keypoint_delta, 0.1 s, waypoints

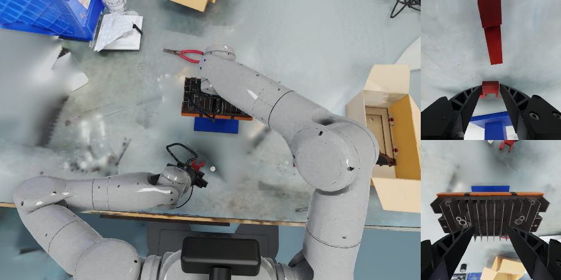R 26 807 420, 2 97 26, -100 0 8, 60. L -62 1018 216, 19 90 38, -90 0 44, 44. Camera 1038, 0 95 31, 100 0 0

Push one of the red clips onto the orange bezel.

R501500500495500502504499502 L502507503539500480459501519
